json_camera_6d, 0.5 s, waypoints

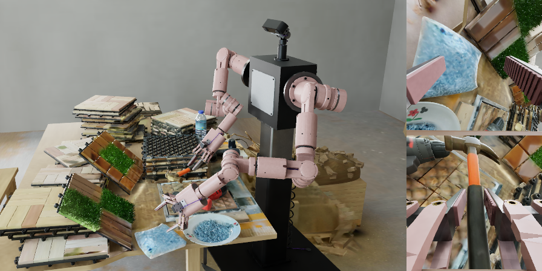R -47 137 1916, -63 78 -3, -65 -50 57, 26. L -146 302 1510, -71 56 43, -50 -83 24, 79. Camera 908, 0 -94 -34
{"right": {"position": [-0.047, 0.137, 1.916], "rotation": [-0.429, -0.380, -0.819, -0.648, -0.502, 0.572], "gripper": 0.026}, "left": {"position": [-0.146, 0.302, 1.510], "rotation": [-0.494, 0.047, -0.868, -0.504, -0.829, 0.242], "gripper": 0.079}}

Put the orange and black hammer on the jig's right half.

{"right": {"position": [-0.005, 0.179, 1.940], "rotation": [-0.428, -0.379, -0.820, -0.649, -0.503, 0.571], "gripper": 0.000}, "left": {"position": [-0.120, 0.369, 1.467], "rotation": [-0.299, 0.325, -0.897, -0.454, -0.876, -0.166], "gripper": 0.081}}
